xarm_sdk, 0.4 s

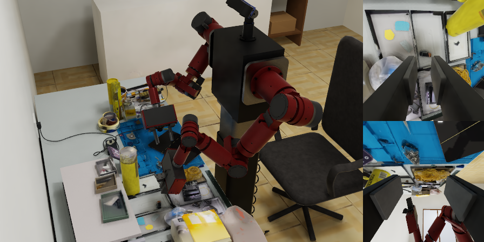R 370 -8 118, 0 70 -71, -100 1 0, 58. L 471 296 123, 27 -23 -93, -14 -97 20, 18. Camera 834 1470 1276, -29 -77 -56, -94 35 0
right.set_servo_cartesian([370.1, -8.1, 117.6, 179.7, 44.5, -90.7])
right.set_gripper_position(632)
left.set_servo_cartesian([470.5, 296.0, 123.4, 167.7, -17.1, -4.3])
left.set_gripper_position(197)

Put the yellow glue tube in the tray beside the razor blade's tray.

right.set_servo_cartesian([388.2, -83.7, 90.5, 178.9, 30.1, -100.3])
left.set_servo_cartesian([470.7, 296.0, 123.6, 167.7, -17.1, -4.4])
left.set_gripper_position(198)
